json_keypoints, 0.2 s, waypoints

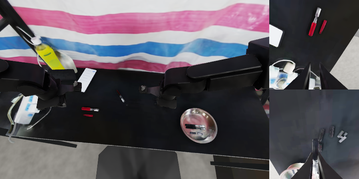R 422 -99 81, 1 0 -100, 98 -19 1, 9. L 409 302 121, 0 0 -100, -97 -23 0, 17. Base. Camera 219 23 556, 50 0 -87, -1 -100 0
{"right": {"points": [421.2, -99.4, 200.7, 407.6, -96.4, 80.6, 436.3, -102.1, 80.8]}, "left": {"points": [408.7, 301.9, 241.2, 390.6, 297.8, 121.2, 426.6, 306.1, 121.2]}, "base": [0.0, 0.0, 0.000]}

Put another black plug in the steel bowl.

{"right": {"points": [396.8, -139.2, 201.5, 388.4, -136.1, 81.4, 407.8, -141.2, 81.6]}, "left": {"points": [408.3, 301.7, 240.2, 389.7, 298.0, 120.3, 426.0, 306.3, 120.2]}}
